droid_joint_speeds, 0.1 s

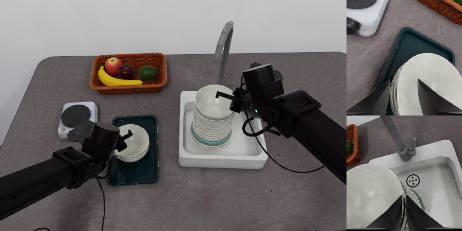R joints 22 78 69 -35 11 34, 373 -188 225, 72 9 -69, -16 -94 -29, 4. L joints -31 77 40 -9 -24 -50, 335 183 100, 74 1 -67, 33 -88 35, 32. Camera -116 4 781, 63 -2 -78, -3 -100 -1

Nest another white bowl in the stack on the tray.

[0.24, 0.17, 0.84, -0.60, 0.05, 0.05, 1.00, 0.44, -0.53, 0.15, -0.57, 0.29, 0.37, 0.65]
